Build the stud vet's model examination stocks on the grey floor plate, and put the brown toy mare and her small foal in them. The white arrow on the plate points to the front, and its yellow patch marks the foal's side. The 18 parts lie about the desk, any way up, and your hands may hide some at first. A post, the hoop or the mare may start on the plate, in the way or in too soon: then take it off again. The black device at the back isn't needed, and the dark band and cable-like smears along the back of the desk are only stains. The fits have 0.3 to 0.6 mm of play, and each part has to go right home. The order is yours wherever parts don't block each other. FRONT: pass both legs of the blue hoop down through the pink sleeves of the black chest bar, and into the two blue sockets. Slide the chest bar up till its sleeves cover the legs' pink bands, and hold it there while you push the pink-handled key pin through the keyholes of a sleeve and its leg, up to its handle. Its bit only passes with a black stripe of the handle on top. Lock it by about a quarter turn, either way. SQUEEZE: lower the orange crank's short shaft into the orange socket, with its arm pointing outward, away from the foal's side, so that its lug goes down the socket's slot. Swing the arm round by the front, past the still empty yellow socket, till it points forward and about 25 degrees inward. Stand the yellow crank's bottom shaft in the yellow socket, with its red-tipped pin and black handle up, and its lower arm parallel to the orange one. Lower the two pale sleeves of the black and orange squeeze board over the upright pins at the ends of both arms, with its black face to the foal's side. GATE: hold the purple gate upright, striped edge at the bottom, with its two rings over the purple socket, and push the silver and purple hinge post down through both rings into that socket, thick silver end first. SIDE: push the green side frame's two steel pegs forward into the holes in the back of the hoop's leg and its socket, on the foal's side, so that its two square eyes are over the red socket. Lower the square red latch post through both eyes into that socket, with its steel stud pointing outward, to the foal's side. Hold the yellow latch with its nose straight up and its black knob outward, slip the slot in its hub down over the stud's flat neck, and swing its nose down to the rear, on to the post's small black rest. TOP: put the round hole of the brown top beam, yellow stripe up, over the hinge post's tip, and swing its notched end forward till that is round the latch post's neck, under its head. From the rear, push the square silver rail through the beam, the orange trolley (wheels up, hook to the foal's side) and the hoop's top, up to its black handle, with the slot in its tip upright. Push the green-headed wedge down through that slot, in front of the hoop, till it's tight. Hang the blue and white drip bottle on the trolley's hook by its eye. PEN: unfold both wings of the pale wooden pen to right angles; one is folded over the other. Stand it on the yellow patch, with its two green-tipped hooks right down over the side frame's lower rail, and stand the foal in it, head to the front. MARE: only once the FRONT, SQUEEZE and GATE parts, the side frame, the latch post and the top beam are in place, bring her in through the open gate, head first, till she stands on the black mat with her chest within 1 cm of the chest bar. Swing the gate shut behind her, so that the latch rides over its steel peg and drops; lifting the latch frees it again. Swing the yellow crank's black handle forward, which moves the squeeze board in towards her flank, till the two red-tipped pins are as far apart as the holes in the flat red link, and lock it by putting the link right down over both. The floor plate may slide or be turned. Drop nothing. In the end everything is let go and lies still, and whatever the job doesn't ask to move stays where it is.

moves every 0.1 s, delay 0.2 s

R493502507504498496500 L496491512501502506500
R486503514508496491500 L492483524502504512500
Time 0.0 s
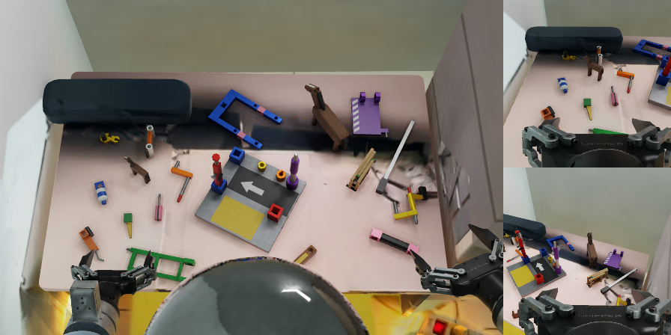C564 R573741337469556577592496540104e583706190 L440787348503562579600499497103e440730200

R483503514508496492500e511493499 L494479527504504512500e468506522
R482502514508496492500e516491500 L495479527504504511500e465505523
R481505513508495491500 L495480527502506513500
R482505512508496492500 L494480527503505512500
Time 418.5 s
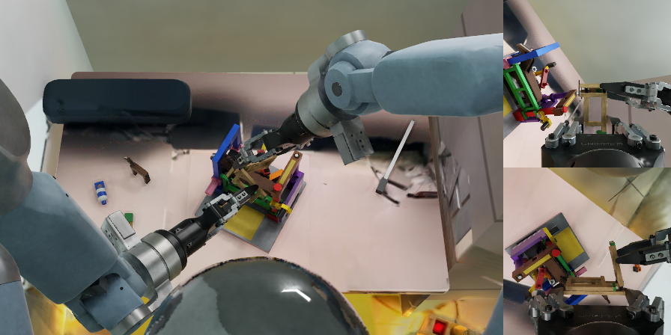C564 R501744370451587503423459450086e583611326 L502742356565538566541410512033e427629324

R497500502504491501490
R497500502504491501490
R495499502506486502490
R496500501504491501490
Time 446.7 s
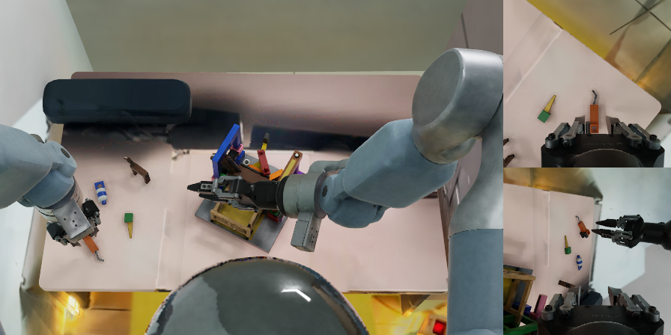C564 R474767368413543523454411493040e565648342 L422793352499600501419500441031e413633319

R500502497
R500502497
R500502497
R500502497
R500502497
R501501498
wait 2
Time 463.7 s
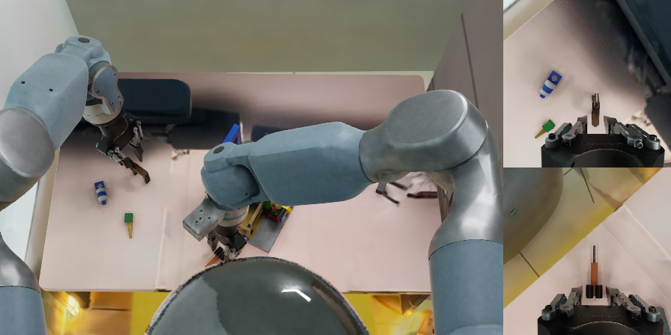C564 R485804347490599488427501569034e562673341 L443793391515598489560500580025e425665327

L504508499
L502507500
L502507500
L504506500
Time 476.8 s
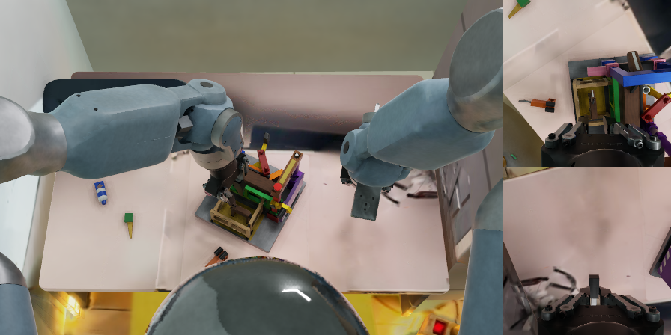C564 R553781375511595529402506519014e568623336 L495779367517598496558493581022e422652326

R477482485503490497490e503490495 L499487497504510496500
R477482485504490497490 L499488497504510496500
R475479485505488496490 L501487497505512495500
R475481485504489497490e497491496 L500488496504510496500e500477497
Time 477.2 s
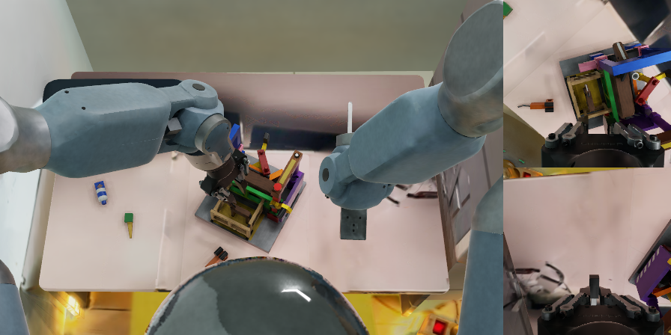C564 R545774369512592537401511504014e565618334 L496774366523597500570483570022e419645325

R474479484504488496490e501493496 L502479495504511495500e502468495
R469475481505486495490 L502469494505514495500
R463472479506484495490 L503456493505511496500
R465472478506484495490e484488495 L505450490503507497500e497455485
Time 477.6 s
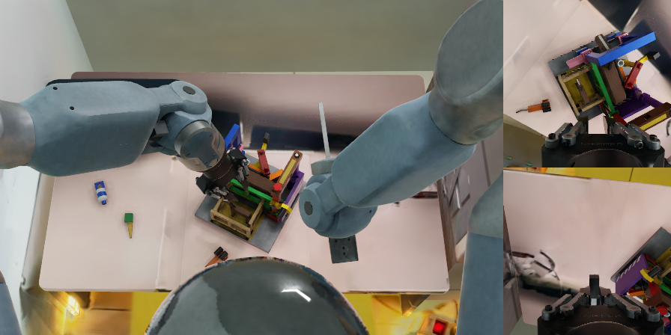C564 R534764362510589545402517487014e561614333 L497766365531595502579473555022e418635322

R466472478506483494490e489491495 L508445490502505498500e502451483
R464472477506484495490 L505446492502504499500
R464471479506483495490 L505447490502504499500
R465471480506483495490e483490493 L507445490502504498500e496463477
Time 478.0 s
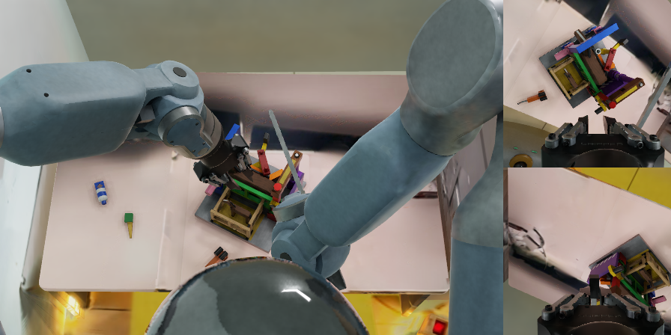C564 R521753353505583555410527467014e552609330 L499745361534594502582469548022e416620315

R479483488504490497490e497499499 L506466493501503498500e501475485
R492496494 L500489499
L498501497
L500500498
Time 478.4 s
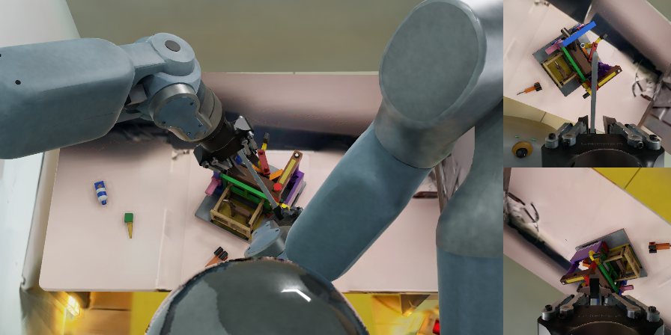C564 R512746348500580560417533455014e547606328 L501732359536593503583467545022e415611310

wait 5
L504506497503499502500
L507511496504498502500
L507511493503499502500
L504510497
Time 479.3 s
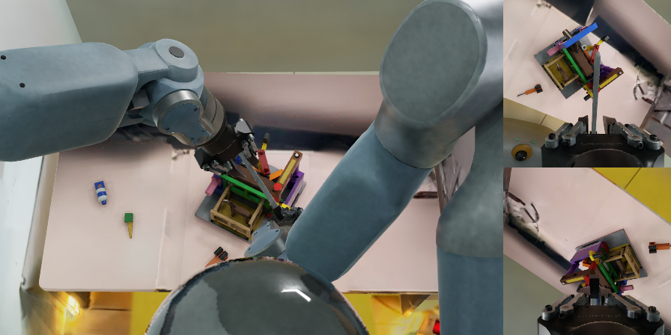C564 R512746348500580560417533456014e547606328 L502734358534594506583467545022e416610310

L503510498
L502509500
L501505501
L501505503
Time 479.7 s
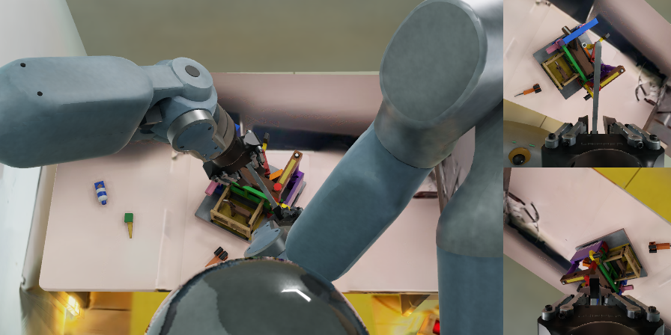C564 R512746348500580560417533456014e547606328 L504737357533594507583467545022e419611312

L502506503e507500503
L502508502e508501503
L502506502
L501503502
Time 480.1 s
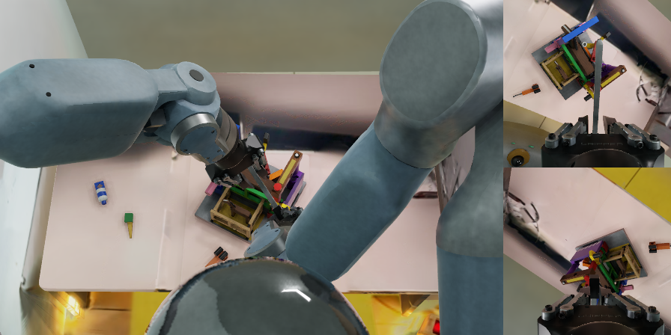C564 R512746348500580560417533456014e547606328 L505740357533594508583467545022e420612313

L500501502
L500501502500500500477
L500501502500500500477
L499501501500500500486
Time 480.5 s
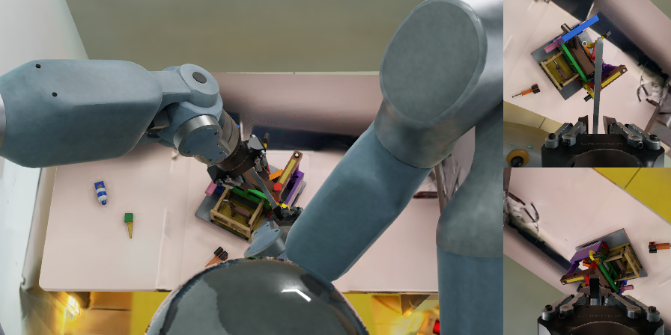C564 R512746348500580560417533456014e547606328 L505740358533594507583467545014e421612313

L499500501500500500493
L499500501500500500493
L499500501500500500493
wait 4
R500500500500501500514
R500500500500501500512
R500500500500500500510
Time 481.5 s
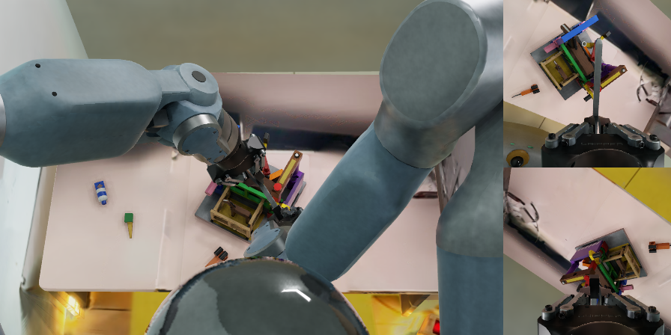C564 R512746348500580560417533456015e547606328 L505740358533594507583467545007e421612314

hold
hold
hold
hold
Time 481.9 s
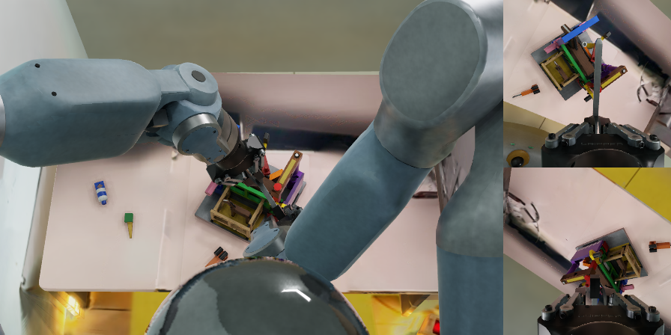C564 R512745347500580560416533456025e549605327 L505740358533594507583467545007e421612314

R500489490
R500477482
R501481487497507502505e536500500
R504490496494514503505e548515509
R504498502492518505500 L501503500503497496493
R503500505493518505500 L501506500506494491493
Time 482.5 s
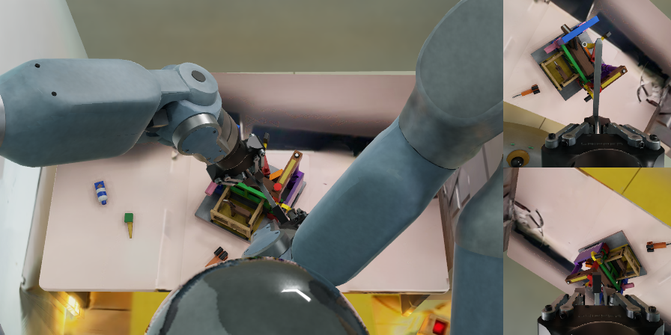C564 R515739343506584555411529466029e558605327 L505740359534594509582466545007e419613313

R505500507494518505500 L498510493505494490493
R505500507494517505500e530518504 L499511491505495491493e489502496
R505500508493517505500e528519504 L501510492505495491493e495500498
R504502506493518505500 L498509493505494491493
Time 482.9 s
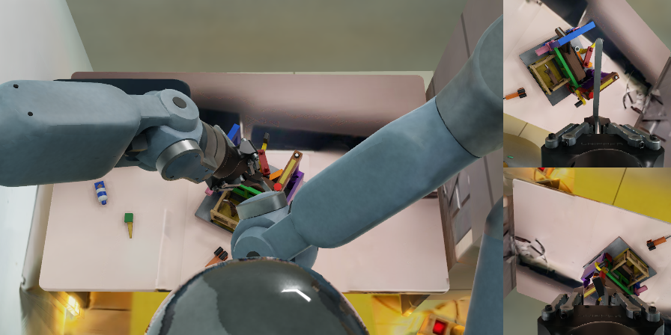C564 R517739345513588545404522485029e569610329 L506742360545587521573451548008e413615312

R504500508494519503500 L498509494506494491493
R504501507494519503500 L499511492505494491493e499506503
R502501508496519502500 L501510492505494490493e505505505
R503502506496519501500 L498510494505495491493
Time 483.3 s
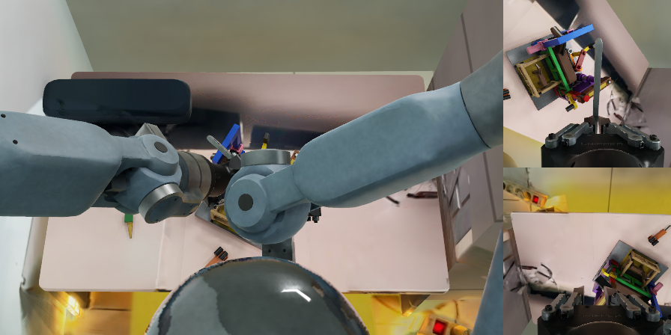C564 R519740347519593531402517509029e576615331 L506745359554577534560437548008e410619312

R502503505496519501500 L499511493505495491493
R502503506496519500500 L499511494505494491493e504517510
R502503506496519499500e490502504 L500511492504494490493e510516512
R501503506497519499500e487499503 L499511493505494491493
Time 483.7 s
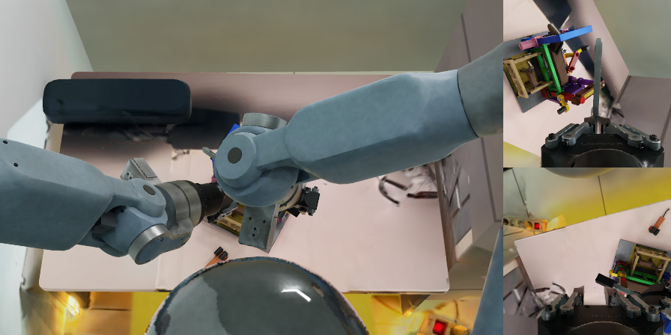C564 R521741348526595519408518535029e576619332 L506748359560565547546424546008e409625314

R502503507497519499500 L499512494505494491493
R503504506497519499500 L500511493505494491493e506530512
R502504505497520500500 L499511495505494490493e512529513
R501503505496519500500e491499502 L500512495505495491493
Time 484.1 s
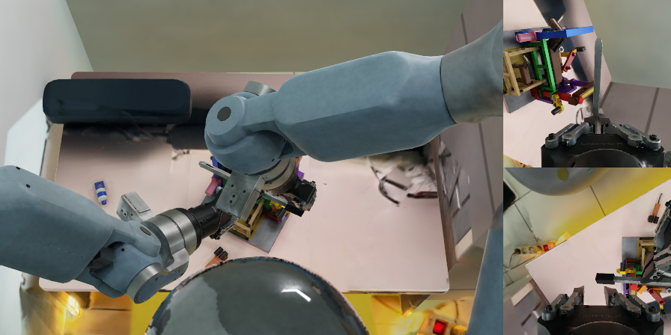C564 R522743350531595506421522558029e573620334 L506750359563551558531414541007e410636318

R501503505496519501500e491496501 L498512497505493491493
R502503509498519501500 L500510498506493490493e505540507
R502503507498520502500 L502509498506494490493e511539507
R502504505497520502500e502501500 L501511497506494491493
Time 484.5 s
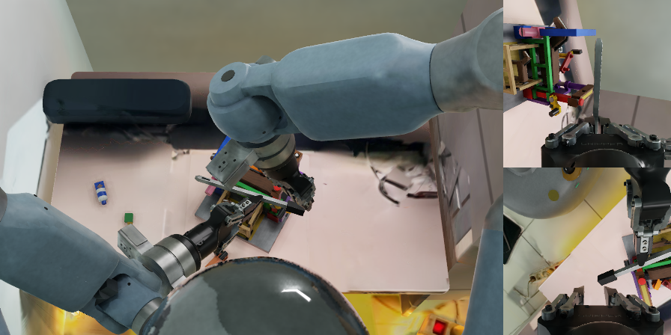C564 R522744351529595492440525576029e571621335 L506753358564535569514407534007e411651321

R500503504498519503500e501497498 L499509498503496495493
R502502508499519503500 L500505499
R502502506498519504500 L501498502e507495503
R501504505499519504500e509499497 L501498501e508495504
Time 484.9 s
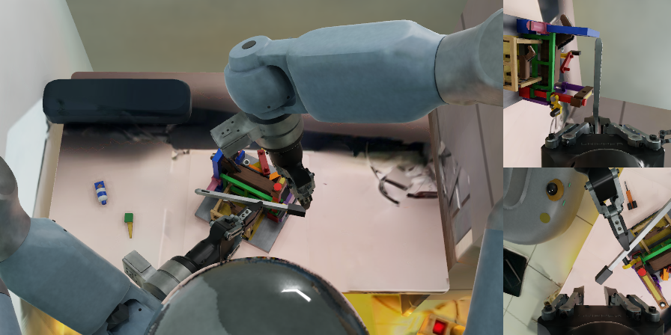C564 R522745352522596481462526589029e573622335 L506756357562527573506405530007e413662323

R499503504499519505500e506495496
R503502506499519504500
R503502506498519504500
R500503504498519504500e502493496
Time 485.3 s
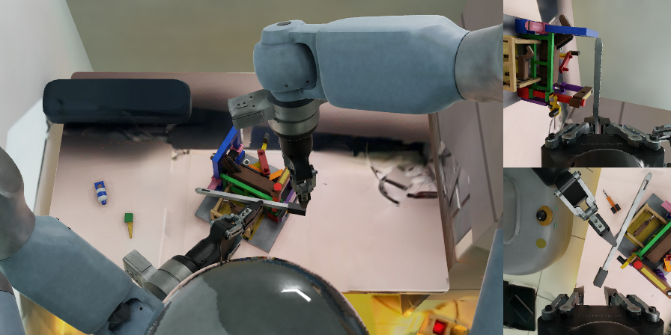C564 R522747354507596474490527596029e578622333 L506756357562527574506405530007e415661323

R501504505498519503500e498487495
R504503506499518503500
R504502504500511502500
R503500501500503500500e498495499
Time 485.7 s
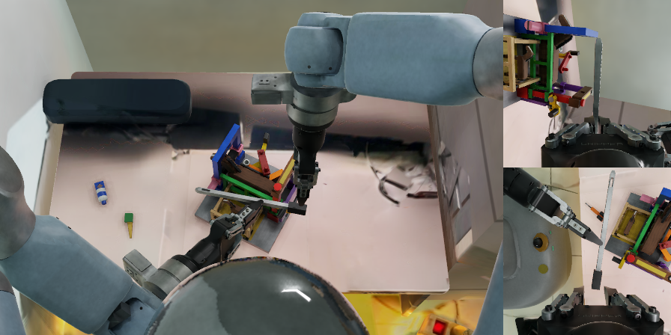C564 R522748355494595471513530595029e580621332 L506756357562526574506405530008e415661323

Re494495500
hold
hold
hold
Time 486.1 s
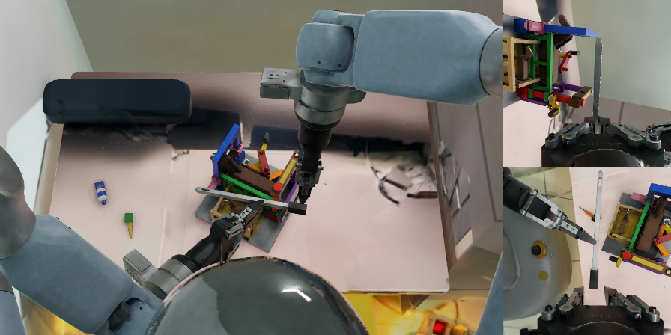C564 R522748355494595471514530594029e581620332 L506756357562526574506405530008e415661323

hold
R499508498499502500500
R499515497499504500500
R499517495499504500500e488500505
R499513495e483494503
R502510497
